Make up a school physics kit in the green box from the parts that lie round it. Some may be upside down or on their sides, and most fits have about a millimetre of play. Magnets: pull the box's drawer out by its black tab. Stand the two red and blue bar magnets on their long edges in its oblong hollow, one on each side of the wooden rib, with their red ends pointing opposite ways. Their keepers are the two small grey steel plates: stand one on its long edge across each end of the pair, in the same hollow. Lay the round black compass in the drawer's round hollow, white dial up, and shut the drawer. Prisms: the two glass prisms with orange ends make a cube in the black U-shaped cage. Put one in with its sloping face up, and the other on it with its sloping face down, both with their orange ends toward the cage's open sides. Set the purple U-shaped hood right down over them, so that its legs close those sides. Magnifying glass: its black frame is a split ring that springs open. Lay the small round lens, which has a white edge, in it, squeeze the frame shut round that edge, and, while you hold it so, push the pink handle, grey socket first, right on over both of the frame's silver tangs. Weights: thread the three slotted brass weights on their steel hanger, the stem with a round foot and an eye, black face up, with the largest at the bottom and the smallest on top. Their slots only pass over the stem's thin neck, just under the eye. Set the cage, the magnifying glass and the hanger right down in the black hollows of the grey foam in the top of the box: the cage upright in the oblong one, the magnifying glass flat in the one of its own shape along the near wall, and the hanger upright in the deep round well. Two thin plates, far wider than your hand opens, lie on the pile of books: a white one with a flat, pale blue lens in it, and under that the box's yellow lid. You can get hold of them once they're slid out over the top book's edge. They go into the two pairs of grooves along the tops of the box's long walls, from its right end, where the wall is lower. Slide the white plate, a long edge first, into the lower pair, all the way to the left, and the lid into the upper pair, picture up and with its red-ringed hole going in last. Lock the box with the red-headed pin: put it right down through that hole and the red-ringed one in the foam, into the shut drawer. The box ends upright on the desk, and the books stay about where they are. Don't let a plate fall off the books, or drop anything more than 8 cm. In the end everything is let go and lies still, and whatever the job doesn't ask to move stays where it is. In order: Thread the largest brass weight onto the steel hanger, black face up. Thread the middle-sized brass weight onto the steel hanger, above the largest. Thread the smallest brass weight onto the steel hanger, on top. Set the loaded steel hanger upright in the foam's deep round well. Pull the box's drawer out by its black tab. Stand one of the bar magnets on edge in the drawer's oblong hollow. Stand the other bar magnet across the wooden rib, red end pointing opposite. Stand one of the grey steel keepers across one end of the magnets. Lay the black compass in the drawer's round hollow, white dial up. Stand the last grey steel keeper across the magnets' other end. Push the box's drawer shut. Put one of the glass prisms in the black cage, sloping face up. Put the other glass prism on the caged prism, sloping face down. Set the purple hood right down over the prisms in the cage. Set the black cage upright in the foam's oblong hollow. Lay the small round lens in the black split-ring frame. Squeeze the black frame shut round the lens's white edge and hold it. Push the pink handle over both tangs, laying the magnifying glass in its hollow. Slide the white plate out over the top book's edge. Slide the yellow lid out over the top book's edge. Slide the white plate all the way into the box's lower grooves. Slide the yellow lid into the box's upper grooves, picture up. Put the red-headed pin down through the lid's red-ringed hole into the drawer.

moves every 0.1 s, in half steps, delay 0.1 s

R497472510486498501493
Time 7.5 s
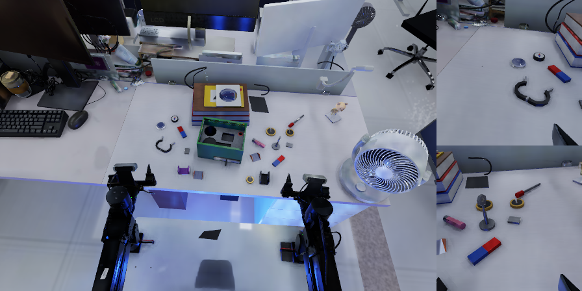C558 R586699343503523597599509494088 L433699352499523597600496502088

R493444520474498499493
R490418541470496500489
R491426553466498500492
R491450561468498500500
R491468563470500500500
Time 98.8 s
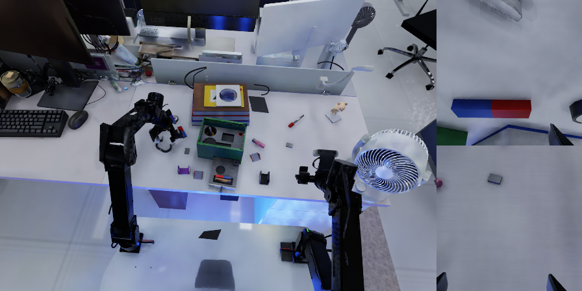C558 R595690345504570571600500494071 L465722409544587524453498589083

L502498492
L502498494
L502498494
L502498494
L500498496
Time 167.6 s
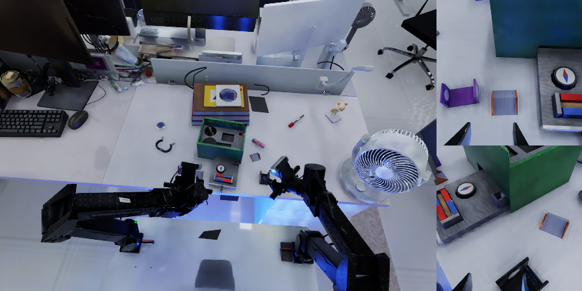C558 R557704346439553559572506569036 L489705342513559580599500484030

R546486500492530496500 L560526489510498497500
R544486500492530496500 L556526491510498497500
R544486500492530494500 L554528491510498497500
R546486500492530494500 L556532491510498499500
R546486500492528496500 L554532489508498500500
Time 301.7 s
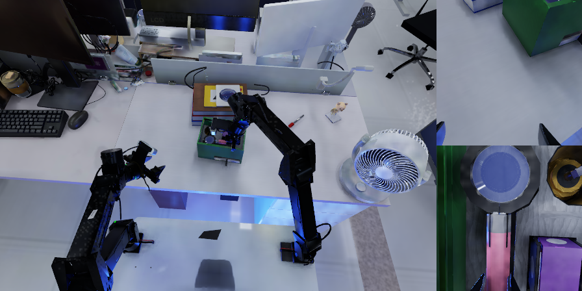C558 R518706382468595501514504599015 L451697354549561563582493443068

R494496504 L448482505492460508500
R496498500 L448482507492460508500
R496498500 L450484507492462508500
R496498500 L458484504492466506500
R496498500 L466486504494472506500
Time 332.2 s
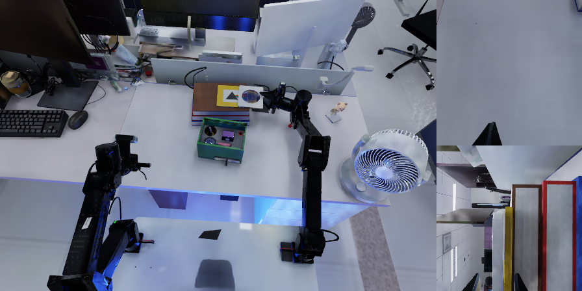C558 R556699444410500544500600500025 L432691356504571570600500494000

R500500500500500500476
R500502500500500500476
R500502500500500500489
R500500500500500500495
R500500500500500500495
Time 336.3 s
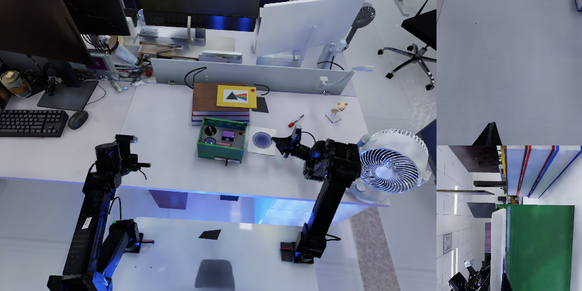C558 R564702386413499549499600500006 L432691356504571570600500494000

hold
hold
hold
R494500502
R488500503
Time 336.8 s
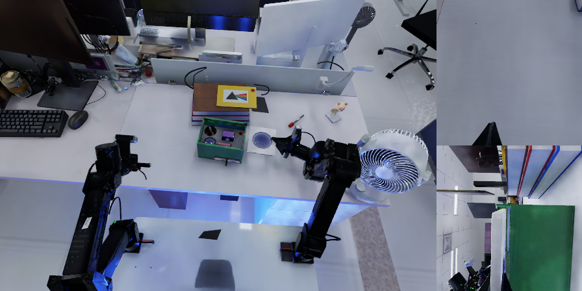C558 R564702386413499549499600501006 L432691356504571570600500494000

R490502503
R490502503
R488502505
R492502504
R490502503500498500495
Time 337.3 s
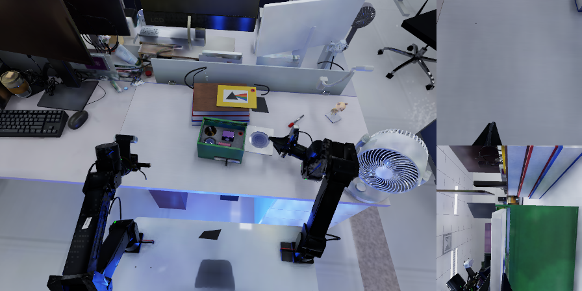C558 R561702387413499549499600501006 L432691356504571570600500494000

R488502505
R490502505
R494502502
hold
R502506502
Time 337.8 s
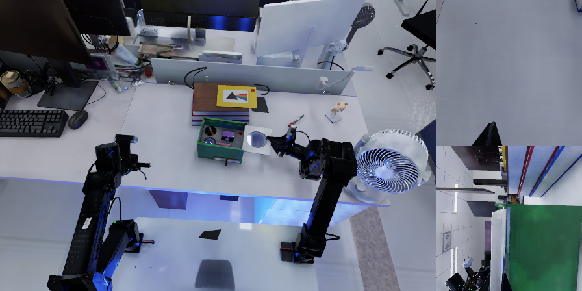C558 R559702387412499548499600501006 L432691356504571570600500494000

R502508502
R500510500
R500508500
R500504500
hold
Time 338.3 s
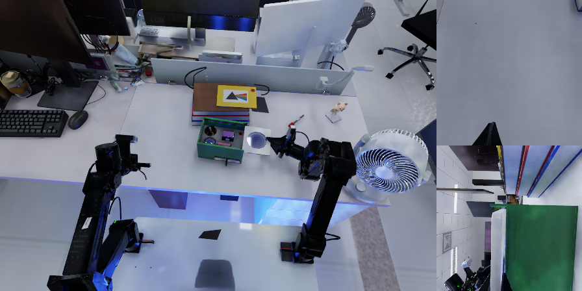C558 R559704387412499548499600501006 L432691356504571570600500494000

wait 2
R496502502
R490502503
R486502503
R484502503
R484502501
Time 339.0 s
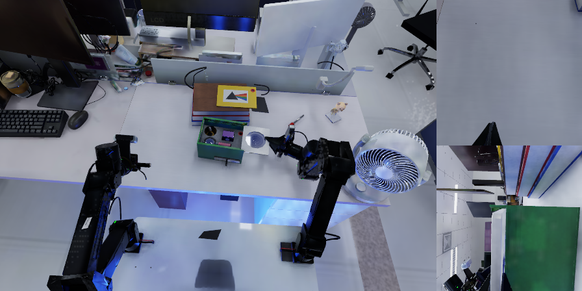C558 R558704388413499548499600501006 L432691356504571570600500494000

R484502501
R484502501
R484502501
R490502501
R494502498
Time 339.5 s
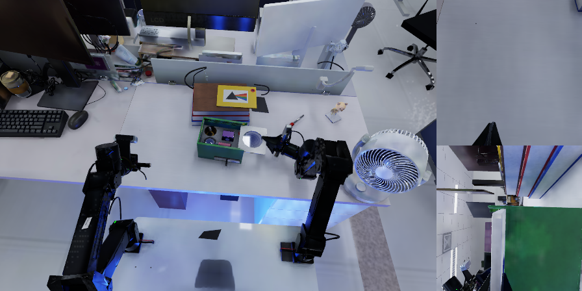C558 R554704388413498549499600502006 L432691356504571570600500494000

R496502498
hold
hold
hold
hold
hold
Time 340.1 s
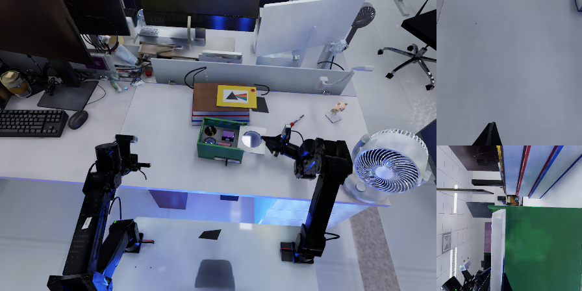C558 R554704388413499549499600502006 L432691356504571570600500494000

hold
R484502501
R470502504498498502495
R462500504
R464500504
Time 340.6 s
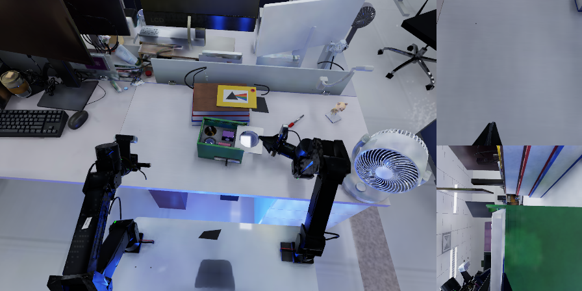C558 R550704389412499548499600501006 L432691356504571570600500494000

R480500503
R482500503
R480500503500498502495
R476500503
R486500501
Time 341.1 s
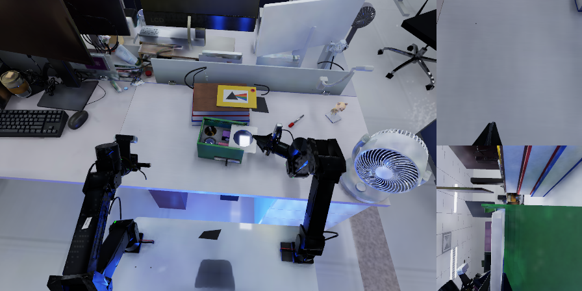C558 R544704390412498548499600501006 L432691356504571570600500494000

R490500501
R488500501
R482500503
R482500503
R484500501
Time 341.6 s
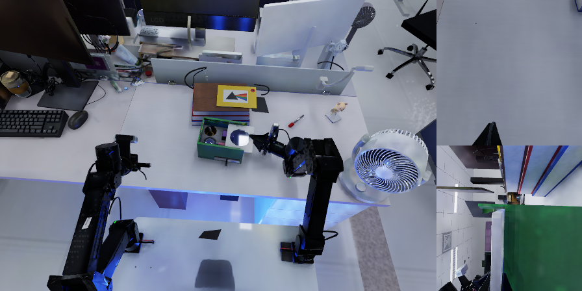C558 R541704390412498548499600502006 L432691356504571570600500494000

R492500500
hold
hold
hold
R500500500500498502514
R500500500500498502511
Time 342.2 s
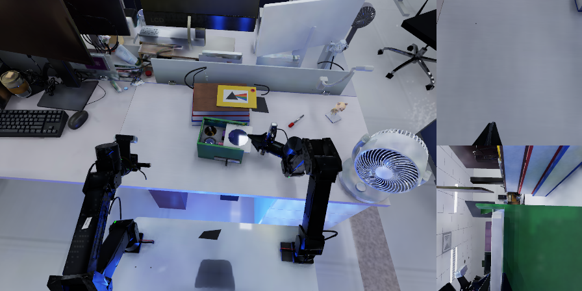C558 R540704390412498548499600502007 L432691356504571570600500494000

R500500498498498502507
R500496500
R500496500
R502496500
R525498487494502498500
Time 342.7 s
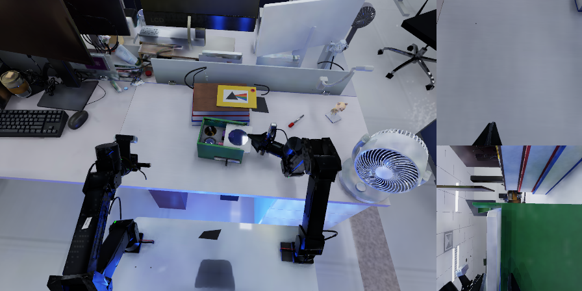C558 R539704390412498547498600501016 L432691356504571570600500494000

R545502476490502497500
R549500477490502495500
R531498482485506485493
R517496485479510475493
R507500490474514469500
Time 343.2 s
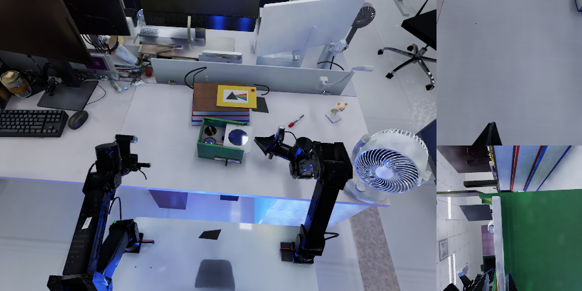C558 R547703386413507550504600492010 L432691356504571570600500494000

R506510494472518465500
R504512494472518465500
R504508494472516465500
R506506494472516465492
R506506492472516463492
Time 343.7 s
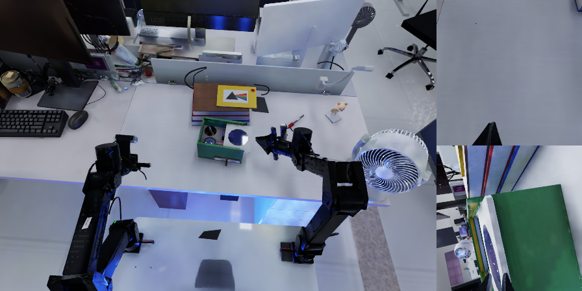C558 R548701385426538555526592471004 L432691356504571570600500494000

R507506490474516463500
R507504488472516465500
R509502489472518465500
R509500489474518465500
R505508490479514473500
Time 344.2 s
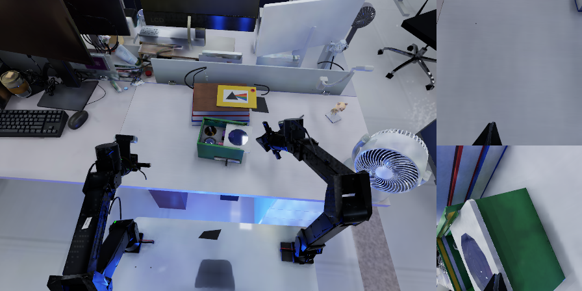C558 R548701384447567553544575450000 L432691356504571570600500494000

R503516490485510483500
R500522494487508487500
R500520496489506489500
R500510498494504492500
R504504498496504496500
